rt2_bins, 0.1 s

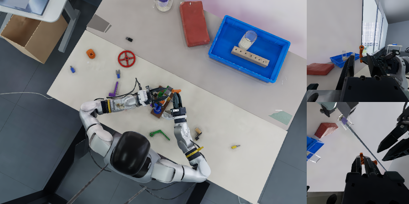R 325 -61 211, 85 52 10, -46 61 65, 7. L 306 -16 245, 59 -76 29, -79 -61 0, 27. Camera 49 -72 1468, 16 7 -98, 40 -91 0

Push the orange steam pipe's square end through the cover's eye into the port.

0 128 128 128 128 128 128 255 128 128 128 127 128 129 168
